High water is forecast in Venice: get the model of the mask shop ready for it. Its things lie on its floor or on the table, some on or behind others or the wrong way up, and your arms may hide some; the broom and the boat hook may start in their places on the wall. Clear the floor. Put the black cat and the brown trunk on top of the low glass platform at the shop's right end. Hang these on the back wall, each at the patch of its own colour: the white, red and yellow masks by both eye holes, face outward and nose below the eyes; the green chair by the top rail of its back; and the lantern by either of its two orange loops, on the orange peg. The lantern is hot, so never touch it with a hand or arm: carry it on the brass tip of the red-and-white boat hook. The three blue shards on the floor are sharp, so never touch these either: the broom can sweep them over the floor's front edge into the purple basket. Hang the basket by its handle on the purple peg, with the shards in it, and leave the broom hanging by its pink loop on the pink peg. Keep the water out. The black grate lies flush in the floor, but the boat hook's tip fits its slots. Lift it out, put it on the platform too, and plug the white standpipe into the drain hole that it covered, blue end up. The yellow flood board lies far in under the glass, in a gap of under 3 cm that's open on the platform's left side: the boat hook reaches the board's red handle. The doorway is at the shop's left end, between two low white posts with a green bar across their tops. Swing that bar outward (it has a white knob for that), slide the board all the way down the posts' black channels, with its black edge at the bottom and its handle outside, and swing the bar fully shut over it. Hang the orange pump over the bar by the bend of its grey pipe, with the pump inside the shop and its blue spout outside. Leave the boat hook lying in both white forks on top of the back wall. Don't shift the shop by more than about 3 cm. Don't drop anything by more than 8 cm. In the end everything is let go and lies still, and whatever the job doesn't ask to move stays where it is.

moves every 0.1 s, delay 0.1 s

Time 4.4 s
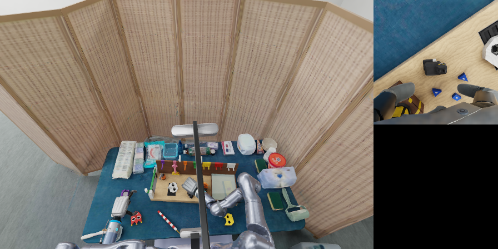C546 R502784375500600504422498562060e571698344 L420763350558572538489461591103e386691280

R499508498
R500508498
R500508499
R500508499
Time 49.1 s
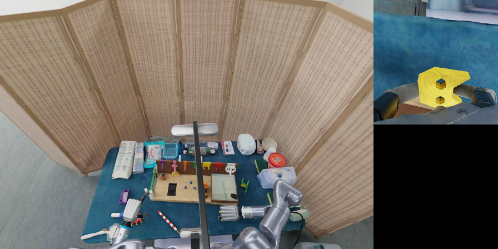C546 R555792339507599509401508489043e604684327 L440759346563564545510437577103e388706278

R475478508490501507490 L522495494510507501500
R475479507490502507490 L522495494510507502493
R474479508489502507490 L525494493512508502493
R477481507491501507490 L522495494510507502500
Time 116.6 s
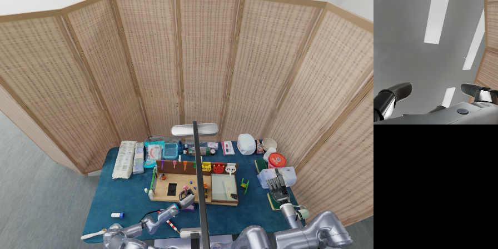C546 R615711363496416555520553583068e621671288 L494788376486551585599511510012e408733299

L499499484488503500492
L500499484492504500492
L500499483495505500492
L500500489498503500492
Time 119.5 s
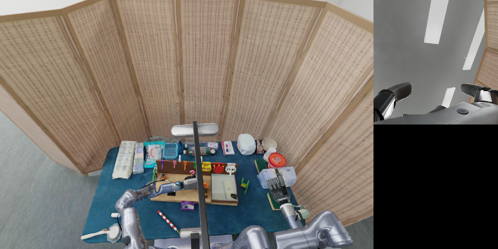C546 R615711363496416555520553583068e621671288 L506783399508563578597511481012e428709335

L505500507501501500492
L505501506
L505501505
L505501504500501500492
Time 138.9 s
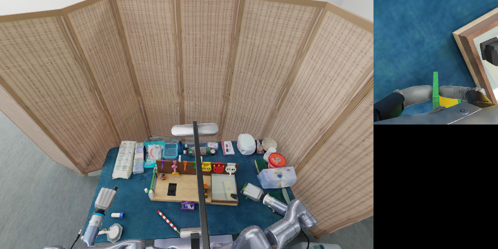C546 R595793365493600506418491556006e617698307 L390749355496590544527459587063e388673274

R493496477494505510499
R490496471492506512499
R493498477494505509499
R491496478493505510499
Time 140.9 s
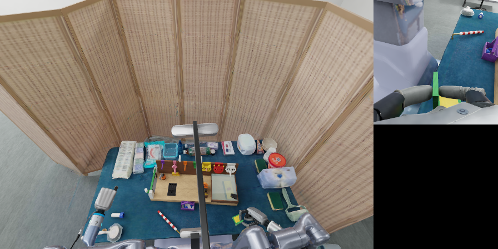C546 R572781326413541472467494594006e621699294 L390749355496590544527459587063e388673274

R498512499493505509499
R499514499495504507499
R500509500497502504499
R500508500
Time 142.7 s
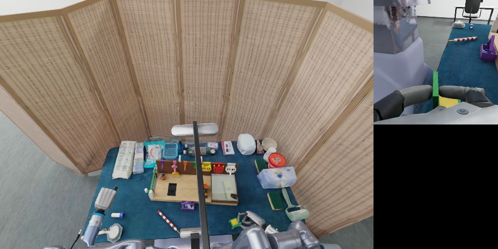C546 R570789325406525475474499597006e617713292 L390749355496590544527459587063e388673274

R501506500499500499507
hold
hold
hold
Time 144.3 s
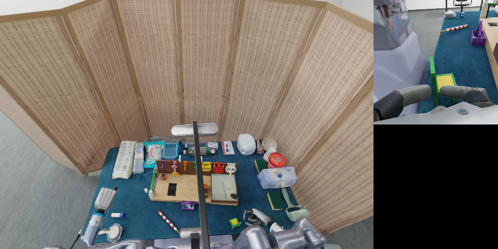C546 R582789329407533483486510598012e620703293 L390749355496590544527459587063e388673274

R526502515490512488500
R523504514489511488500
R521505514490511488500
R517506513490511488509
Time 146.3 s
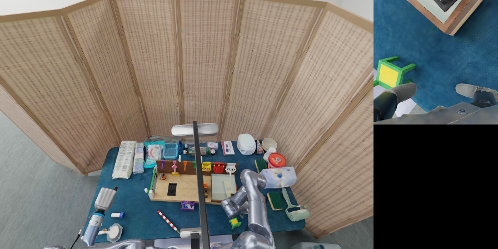C546 R584798341474596490580527553055e572688344 L390749355496590544527459587063e388673274

R471492496493509487500
R481495497496506492500
R484496497497505494500
R486494497495505492500
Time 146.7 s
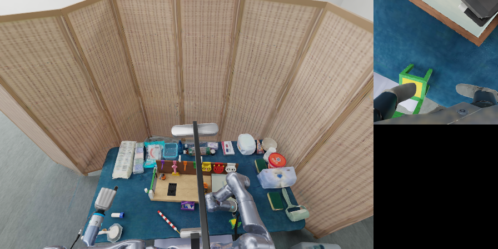C546 R575795339488598485589518542056e557693345 L390749355496590544527459587063e388673274

R483495498496505493500
R488496498498504494500
R490498498497503495500
R492499498497503495500
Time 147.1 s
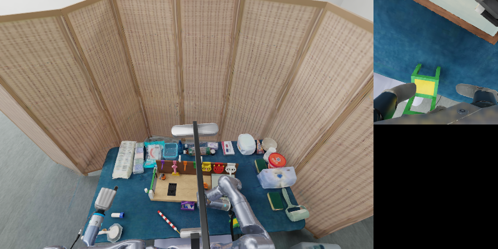C546 R570793338497598480593510535056e548698344 L390749355496590544527459587063e388673274

R492499498498504495500
R492498497497504495500
R494499499498502497500
R496501499498502496500
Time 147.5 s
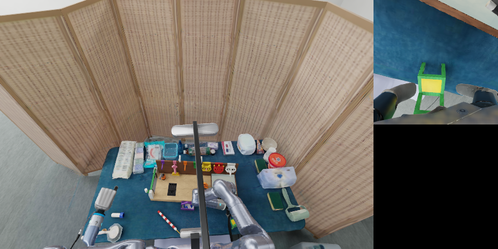C546 R567793337503597477595505530056e542702341 L390749355496590544527459587063e388673274

R496503498497503494500
R497503499499502496500
R499501500
hold
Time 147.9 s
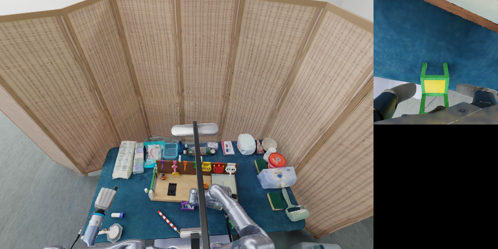C546 R566794336507596474596500527056e539707339 L390749355496590544527459587063e388673274

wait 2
R498498494502504500500
R497496488504508501500
R495495484506512501500
R495494483507515500500
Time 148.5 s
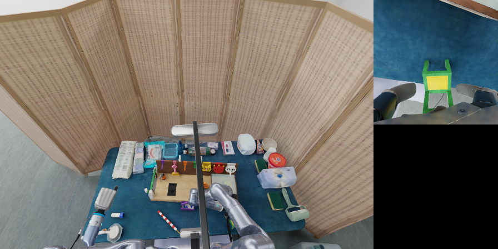C546 R565793333505598480598499519056e540705340 L390749355496590544527459587064e388673274

R495494483507516499500
R496494485508517499500
R496494488508517499500
R496494490507517498500
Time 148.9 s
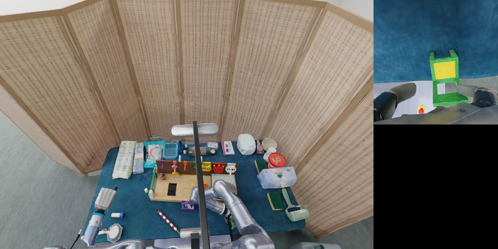C546 R564791328503599490600497498056e543703341 L390749355496590544527459587064e388673274

R497494493507517498500
R497494494507518498500
R497493496507518497500
R496493497507517497500e507490503
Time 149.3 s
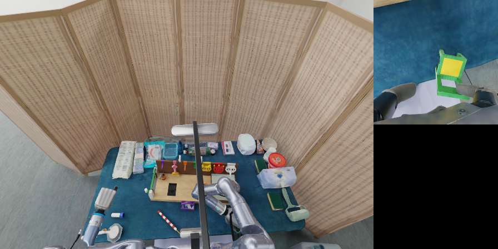C546 R563788325506600503595495469056e548701343 L390749355496590544527459587064e388673274

R496493500508517497500e507489503
R496493502508518497500
R497493502507518497500
R496494503506518497500
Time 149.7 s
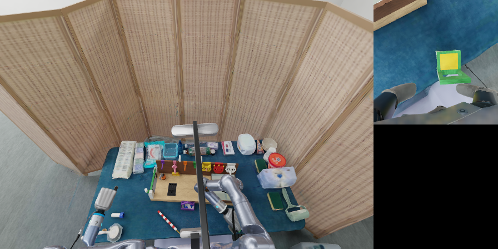C546 R562784325513598512584495445056e552697344 L390749355496590544527459587064e388673274

R496495504506518496500
R497495505506518496500
R498497505505516497500
R499499505505515497500
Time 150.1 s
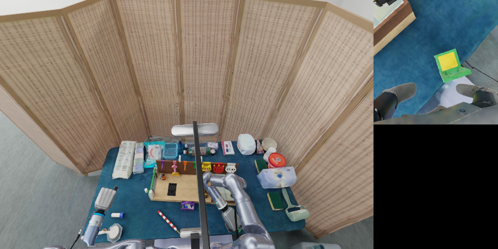C546 R561782327523596517567497426056e555696345 L390749355496590544527459587064e388673274

R499502503504512498500
R500504502502509499500
R500503501501505499500
hold
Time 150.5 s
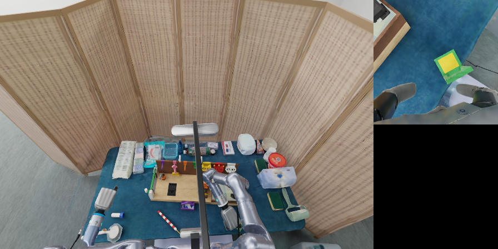C546 R561783328528594518554499416056e558696345 L390749355496590544527459587064e388673274

hold
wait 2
R512498500
R524495500
R533492501
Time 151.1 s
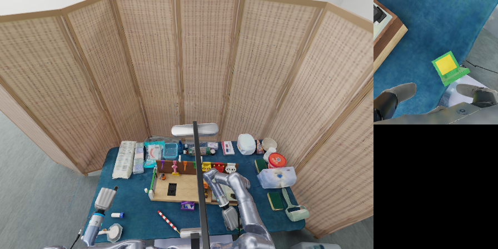C546 R564782328529594517554499416056e560695345 L390749355496590544527459587064e388673274

R534491500
R534492500
R530493500
R526494500
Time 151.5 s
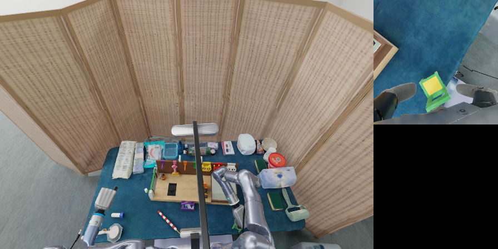C546 R575779328529594517554499416056e570691345 L390749355496590544527459587064e388673274

R521496500
R517497501
R512497501
R510498500
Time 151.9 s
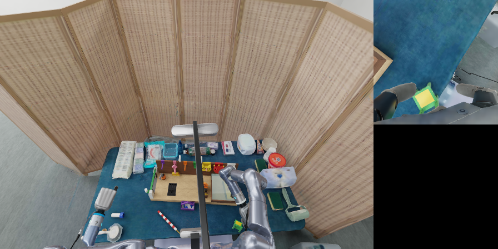C546 R585777329529594517553499415056e576688343 L390749355496590544527459587064e388673274

R508498500
R508498501
R508498501
R508498500
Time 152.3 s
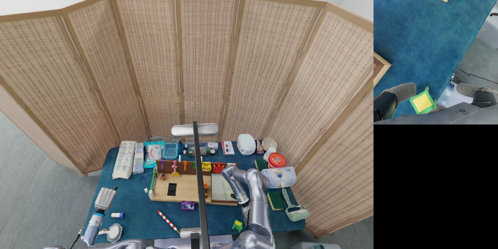C546 R588776329529594517553499415056e578687343 L390749355496590544527459587064e388673274

R508499500
R506499500
R503500500
hold
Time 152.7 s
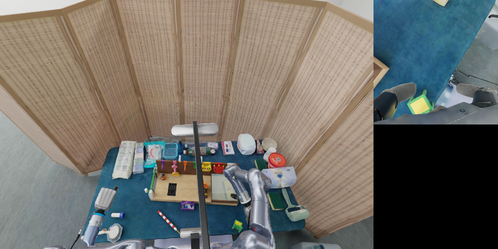C546 R590776329529594517553499415056e579686342 L390749355496590544527459587064e388673274

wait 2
R498502498500496501500
R496504495499493502500
R489505494499490502500
R484506494499487502500
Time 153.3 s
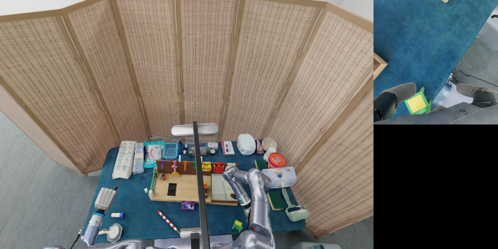C546 R590777327527595518559499419056e578686343 L390749355496590544527459587064e388673274

R476506492498484503500
R472505491499483502500
R472504492499484502500
R476503494498487502500
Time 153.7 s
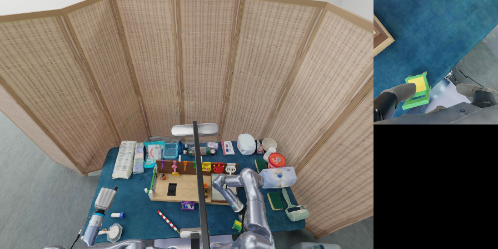C546 R580779323520596521575499434056e571687344 L390749355496590544527459587064e388673274

R480502496499490501500
R488501498500494501500
R490502499500495501500
R490503499500494501500
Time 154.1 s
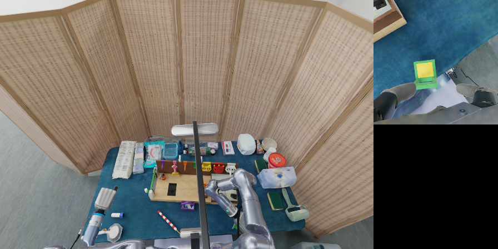C546 R574780321516596522582499443056e564688345 L390749355496590544527459587064e388673274

R489503498499494501500
R492502499500495500500
R493501500500496500500e495506500
R494503500500496501500e496507500
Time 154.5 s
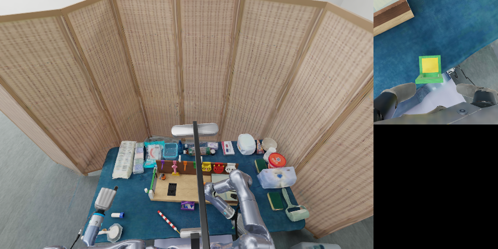C546 R570781320514596523586499449056e560689345 L390749355496590544527459587064e388673274

R496506500500496501500
R496506500499496500500
R497503501
hold
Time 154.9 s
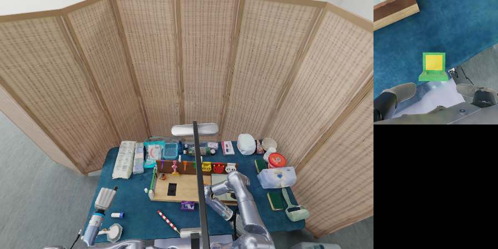C546 R569782320512597522589499454056e558692345 L390749355496590544527459587064e388673274

hold
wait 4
R501506501
R502510502501499500500
R502511502
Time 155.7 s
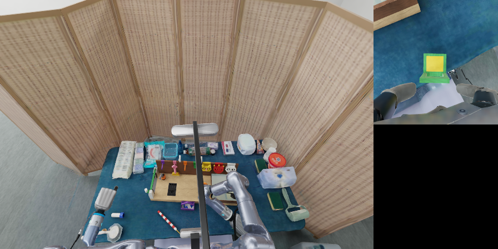C546 R569784321512597523589499455056e557693345 L390749355496590544527459587064e388673274

R501509501
R500506501
R500505500
R501507501
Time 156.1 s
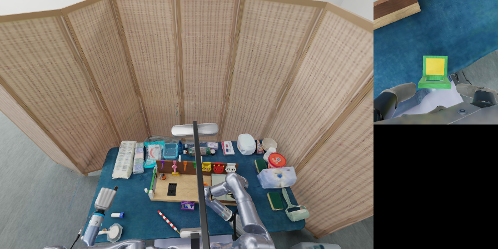C546 R569787322512596523589499455056e556695345 L390749355496590544527459587064e388673274

R501508501
R501507501
R501504500
hold
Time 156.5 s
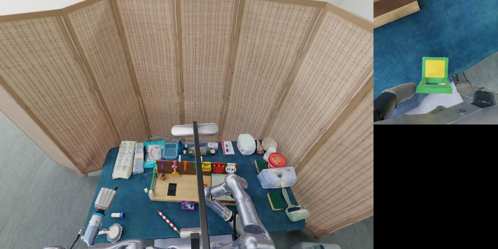C546 R569789322512596523589499455056e556697345 L390749355496590544527459587064e388673274

hold
hold
R500501499500500501460
R500501499500500501460
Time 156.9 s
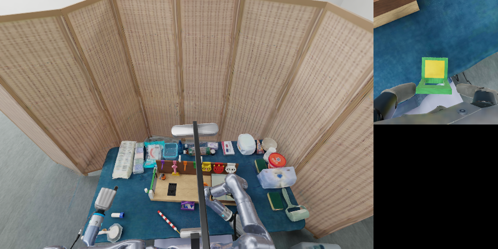C546 R570790322512596523589500455051e556697345 L390749355496590544527459587064e388673274

R500500500500500500461
R500500500500500500460
R500500500500500500460
hold
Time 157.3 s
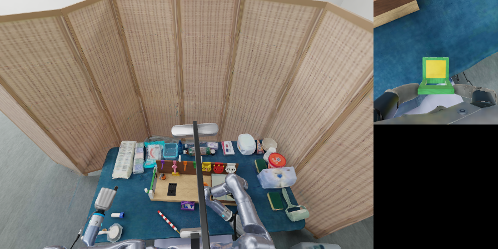C546 R570790322512596523589500455045e557697345 L390749355496590544527459587064e388673274

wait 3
R500493500
R500485500
R499480500501504499490
R499479500503507498490
R498482501506511498490
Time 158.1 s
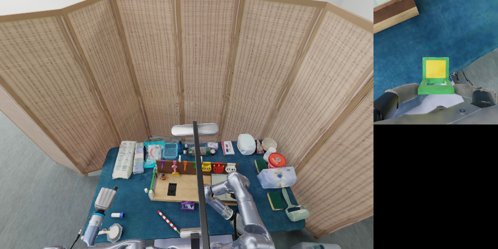C546 R570784322514596524588500452045e558693345 L390749355496590544527459587064e388673274

R496485501508514497490
R493490501509516498490
R491494500509517499490
R490498501509517499490
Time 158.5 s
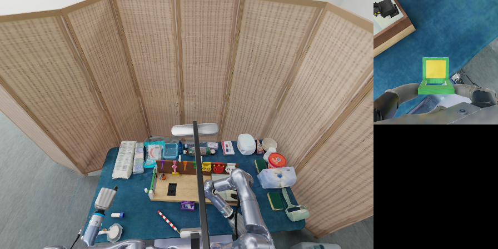C546 R568778323523592532576504435045e561687345 L390749355496590544527459587064e388673274

R489500502509517499490
R487502503510517499490
R486503503511516500490
R484503503511516501490e511498498
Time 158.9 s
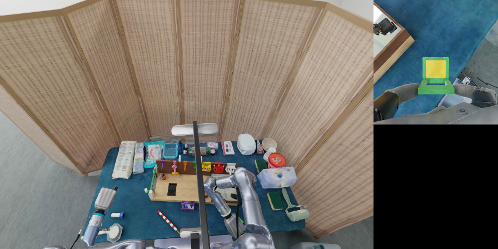C546 R564779323533586539558514420045e564685345 L390749355496590544527459587064e388673274

R484503503511516502490e512498498
R483504505511515503490
R482504506511515503490
R481503505511516503490
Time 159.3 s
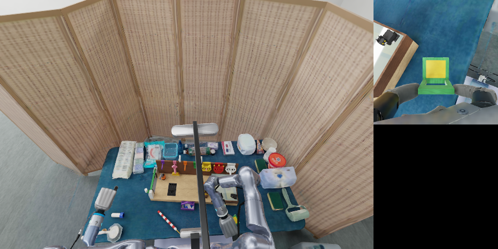C546 R557780325541580544538529412045e568682345 L390749355496590544527459587064e388673274

R480503505511516504490
R479503506511515505490
R479502507512514505490
R478501508512514506490
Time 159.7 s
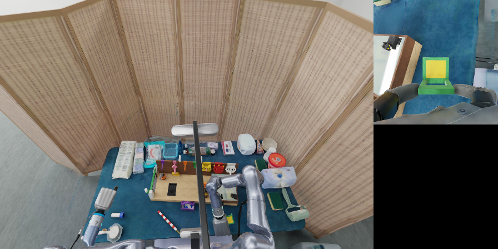C546 R550781327548575546515545412045e571679344 L390749355496590544527459587064e388673274

R478500509511514508490
R477499510511514509490e513493495
R478499510510514509490
R477498510509514510490
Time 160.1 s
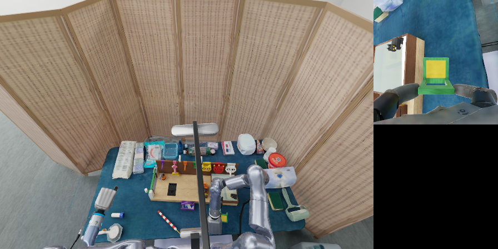C546 R541781330550573547490558419045e575675342 L390749355496590544527459587064e388673274

R478497511509514510490
R478495512509514511490
R479494512508514511490
R480493513507514512490
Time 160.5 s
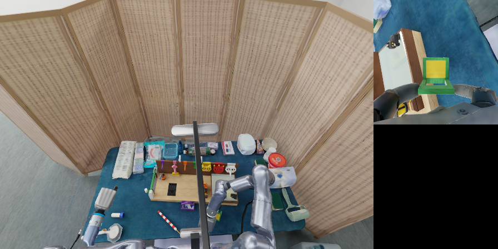C546 R532779333549575545465564432045e579671340 L390749355496590544527459587064e388673274

R480493514507513513490
R482492514506513513490
R483491514504513513490
R485490515503514513490 L512504502501502502500
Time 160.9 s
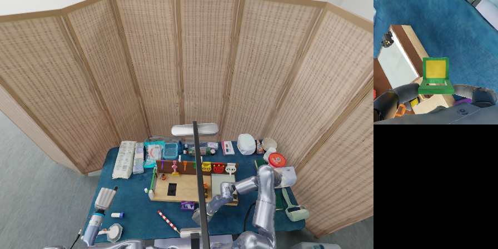C546 R523776338543580541440560446045e583668338 L390749355496590544527459587064e388673274

R485489516503514513490 L523509503502504504500
R488489514503511512490e519507492 L534512504503507503500
R491490513503508510490e523514491 L536512504503508504500
R492491512501508509490 L536512504503507505500
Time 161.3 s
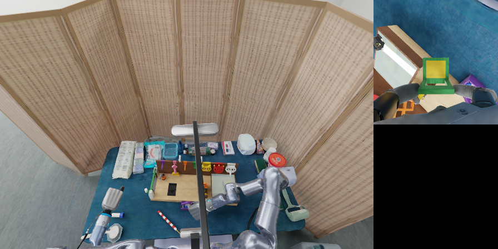C546 R518772344536587535421548461045e589669335 L399752357492588547536459583064e387678275

R492491512500508509490 L536511504503507505500
R493490512500509509490e519516491 L537510504503508504500
R494490513500509508490e519519490 L537510503503509505500
R496494508500506505490 L525507502502506503500
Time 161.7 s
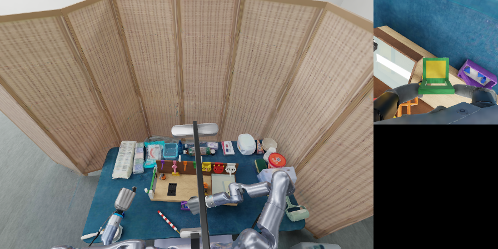C546 R515769348529591531412538471045e597674332 L413756359489585552549459577064e386686277

R497493509499506506490 L526506501502506503500
R497491512499508507490 L531506502503508506500
R497489514499510508490 L538508502503509505500
R498493510499506506490 L526505501502506503500
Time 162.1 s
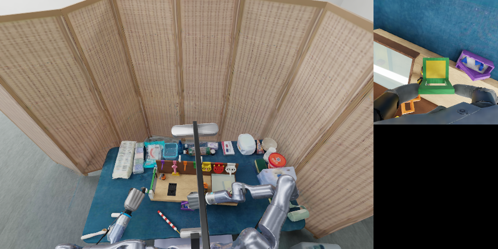C546 R513765352523594526406529481045e602678329 L425759361488581557560461570064e386692279

R499493510499506505490 L527505499502506503500
R499490513498509506490 L532505500503508505500
R499488516498509508490 L539506499502510505500
R500492511499506505490 L525503500501506503500
